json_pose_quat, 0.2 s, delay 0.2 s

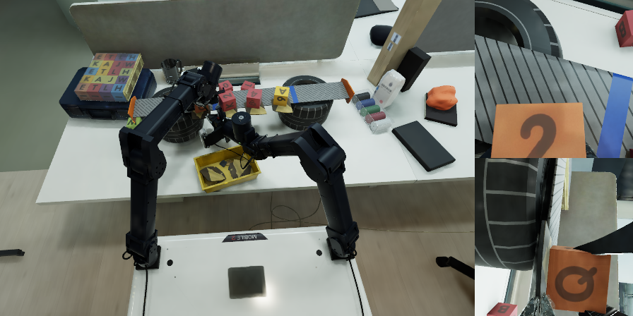R 444 101 156, 70 70 -15, 10 11 99, 0. L 495 133 183, 60 21 -78, 33 -94 0, 44. Camera -197 9 858, 55 0 -84, -4 -100 -3
{"right": {"position": [0.444, 0.101, 0.156], "rotation": [0.249, 0.287, 0.701, 0.603], "gripper": 0.000}, "left": {"position": [0.495, 0.133, 0.183], "rotation": [0.055, -0.929, -0.157, -0.331], "gripper": 0.044}}

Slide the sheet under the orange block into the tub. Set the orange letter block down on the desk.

{"right": {"position": [0.445, 0.102, 0.157], "rotation": [0.250, 0.287, 0.700, 0.605]}, "left": {"gripper": 0.030}}
